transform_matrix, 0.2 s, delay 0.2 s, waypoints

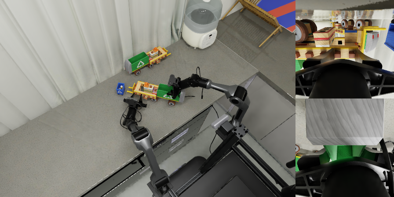R 415 -90 139, 46 38 -80, -63 78 1, 58. L 544 90 71, 62 -79 -2, 79 62 0, 45. Camera -135 486 1302, 43 -30 -85, -58 -81 0
right matrix: -0.627 -0.626 0.464 0.415 -0.496 0.780 0.382 -0.090 -0.601 0.010 -0.799 0.139; gripper: 0.058
left matrix: -0.011 0.788 0.616 0.544 0.017 0.616 -0.788 0.090 -1.000 0.002 -0.020 0.071; gripper: 0.045

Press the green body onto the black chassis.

right matrix: -0.602 -0.629 0.493 0.418 -0.486 0.778 0.398 -0.088 -0.634 0.000 -0.774 0.152; gripper: 0.017
left matrix: 0.005 0.779 0.627 0.546 0.002 0.627 -0.779 0.093 -1.000 0.005 0.001 0.075; gripper: 0.000
